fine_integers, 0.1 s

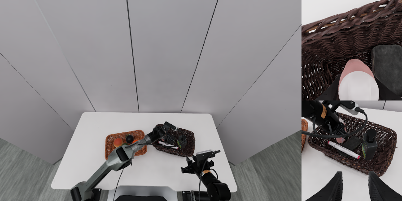R 165 -266 272, 74 17 -65, 22 -98 -1, 32. L 395 -157 76, 37 -23 -90, -53 -85 0, 30. Camera -64 -50 1000, 66 0 -75, 1 -100 1
16511,-26640,27159,-27490,-2983,-12653,3201,39460,-15668,7645,28312,-8161,6487,2970

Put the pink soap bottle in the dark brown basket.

16517,-26625,27184,-27484,-2972,-12657,3258,39461,-15668,7645,28317,-8173,6478,6166
